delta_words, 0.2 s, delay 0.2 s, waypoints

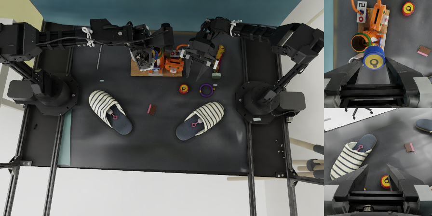R 133 785 319, -29 51 -81, -92 9 38, 34. L -36 715 384, 28 93 23, 12 20 -97, 41. Camera 943, 1 97 23, 100 -1 0

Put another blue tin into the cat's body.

R right 20 down 22 away 8 tipaway 16 ccw 12 close 9 L right 11 down 9 away 49 tipnear 13 ccw 8 tipleft 12 close 12
